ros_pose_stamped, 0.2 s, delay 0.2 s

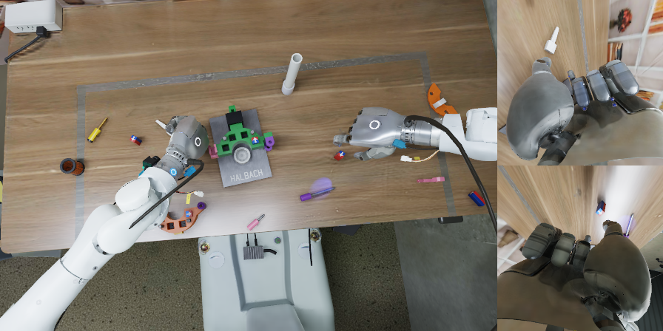R 484 -241 113, 2 3 -100, -68 -73 -4, 37, tips -56 -138 236, -56 -184 236, -27 -142 136, -6 -143 132, 16 -145 128. L 575 181 80, 48 47 -74, 74 -67 6, 44, tips -51 143 228, -51 198 229, -21 153 128, -1 156 123, 20 157 118. Camera 347 29 888, 16 -2 -99, -11 -99 0
right_pose: {position: {x: 0.4840, y: -0.2413, z: 0.1130}, orientation: {x: -0.931, y: 0.364, z: -0.005, w: 0.020}}
right_gripper: {position: 0.0373}
right_thumb: {thumb_x: -0.0562, thumb_y: -0.1378, thumb_z: 0.2363}
right_index: {index_x: -0.0562, index_y: -0.1843, index_z: 0.2355}
right_middle: {middle_x: -0.0266, middle_y: -0.1418, middle_z: 0.1365}
right_ring: {ring_x: -0.0056, ring_y: -0.1434, ring_z: 0.1320}
right_little: {little_x: 0.0159, little_y: -0.1451, little_z: 0.1283}
left_pose: {position: {x: 0.5750, y: 0.1810, z: 0.0800}, orientation: {x: -0.849, y: -0.389, z: -0.336, w: 0.121}}
left_gripper: {position: 0.0438}
left_thumb: {thumb_x: -0.0511, thumb_y: 0.1430, thumb_z: 0.2277}
left_index: {index_x: -0.0513, index_y: 0.1977, index_z: 0.2287}
left_middle: {middle_x: -0.0215, middle_y: 0.1533, middle_z: 0.1277}
left_ring: {ring_x: -0.0005, ring_y: 0.1558, ring_z: 0.1230}
left_little: {little_x: 0.0203, little_y: 0.1571, little_z: 0.1182}

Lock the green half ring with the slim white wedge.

right_pose: {position: {x: 0.4841, y: -0.2414, z: 0.1131}, orientation: {x: -0.931, y: 0.364, z: -0.005, w: 0.020}}
right_gripper: {position: 0.0364}
right_index: {index_x: -0.0562, index_y: -0.1845, index_z: 0.2356}
left_pose: {position: {x: 0.5752, y: 0.1873, z: 0.0620}, orientation: {x: -0.850, y: -0.373, z: -0.349, w: 0.131}}
left_gripper: {position: 0.0430}
